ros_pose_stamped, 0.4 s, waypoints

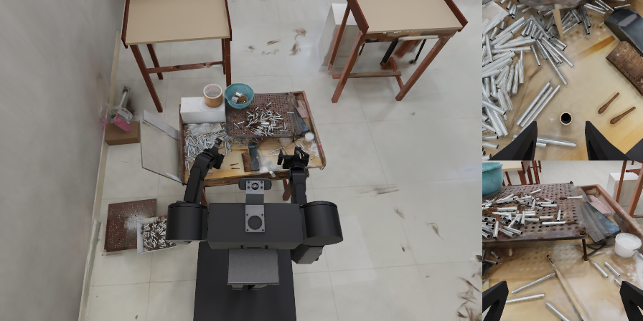R 452 -214 111, 94 2 -33, 1 -100 -4, 99. L 437 147 82, 57 -30 -77, -47 -88 0, 42. Camera -192 47 1263, 46 -1 -89, 0 -100 1
right_pose: {position: {x: 0.4516, y: -0.2136, z: 0.1114}, orientation: {x: -0.814, y: 0.006, z: -0.580, w: 0.019}}
right_gripper: {position: 0.0992}
left_pose: {position: {x: 0.4365, y: 0.1472, z: 0.0815}, orientation: {x: 0.912, y: -0.227, z: 0.331, w: 0.083}}
left_gripper: {position: 0.0425}

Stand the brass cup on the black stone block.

right_pose: {position: {x: 0.4529, y: -0.2141, z: 0.1133}, orientation: {x: -0.814, y: 0.006, z: -0.580, w: 0.019}}
left_pose: {position: {x: 0.4431, y: 0.1392, z: 0.0270}, orientation: {x: 0.915, y: -0.267, z: 0.290, w: 0.083}}
left_gripper: {position: 0.0417}
